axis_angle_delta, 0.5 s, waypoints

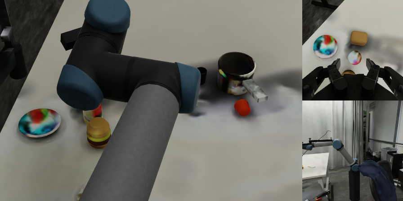R 771 -256 891, 35 10 -93, 25 -97 -1, 68. Camera 15 -147 1561, 71 -23 -67, -31 -95 0

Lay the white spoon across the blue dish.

position: -0.3 -0.3 2.1; rotation: -0.34 -0.93 -0.09 0.6; gripper: 6.8
